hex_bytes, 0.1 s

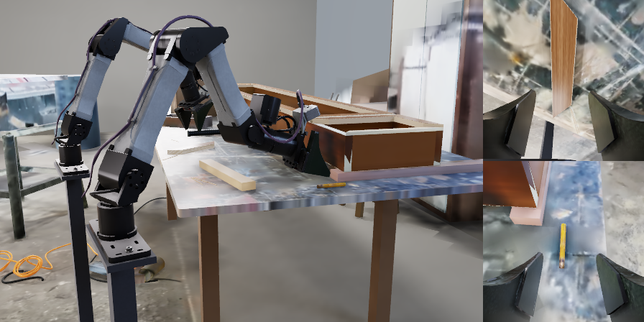R 191 275 1104, 92 29 26, 27 -2 -96, 68. L -171 242 1600, 25 93 26, 72 0 -69, 66. Camera 331, 0 23 97, 100 1 0

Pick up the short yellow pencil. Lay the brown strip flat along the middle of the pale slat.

7FB8017FD8007FC7F439C800800800800800800400
